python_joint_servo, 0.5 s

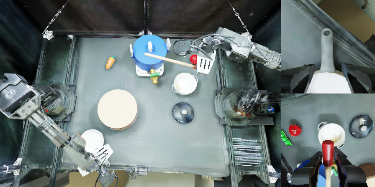R joints -30 -18 19 1 88 -13, 123 -238 222, -1 -1 -100, -96 26 1, 22. L joints -44 12 18 0 59 4, -257 202 61, 0 0 -100, -64 77 -1, 42. Camera -211 12 924, 29 1 -96, 2 -100 0
right.servo_j([-0.516, -0.310, 0.325, 0.021, 1.539, -0.226])
right.gripper.move(0.022)
left.servo_j([-0.768, 0.212, 0.308, 0.006, 1.036, 0.070])
left.gripper.move(0.042)

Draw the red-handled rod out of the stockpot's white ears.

right.servo_j([-0.266, -0.208, 0.228, 0.020, 1.531, 0.111])
right.gripper.move(0.000)
left.gripper.move(0.044)
